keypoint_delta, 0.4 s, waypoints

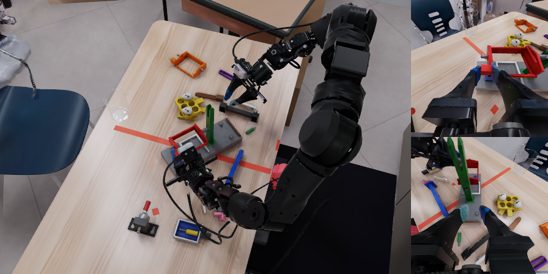R 77 1010 784, -73 49 -47, -53 0 85, 23. L -74 1052 611, -50 34 79, 84 0 54, 19. Camera 1151, 0 84 54, 100 0 0

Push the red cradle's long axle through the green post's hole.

R500500500502500496498500504 L510498509486502490517502510
